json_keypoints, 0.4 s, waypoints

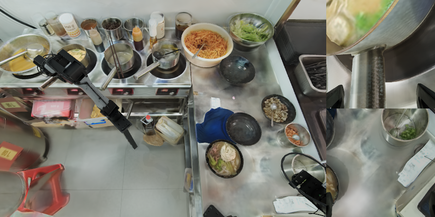R 275 -449 313, 48 -1 -88, 0 -100 1, 98. L -46 868 63, 24 55 -80, 23 -83 -50, 76. Camera -88 -91 965, 31 31 -90, 70 -72 0
{"right": {"points": [217.7, -447.6, 418.6, 274.9, -389.6, 312.6, 274.8, -507.8, 313.7]}, "left": {"points": [-74.9, 801.7, 158.3, -34.7, 828.1, 38.4, -57.1, 907.8, 86.7]}}

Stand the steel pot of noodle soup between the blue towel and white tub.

{"right": {"points": [217.7, -447.6, 418.7, 275.0, -389.6, 312.6, 274.9, -507.8, 313.8]}, "left": {"points": [-75.6, 815.0, 154.2, -38.1, 843.1, 34.1, -58.9, 921.1, 83.0]}}
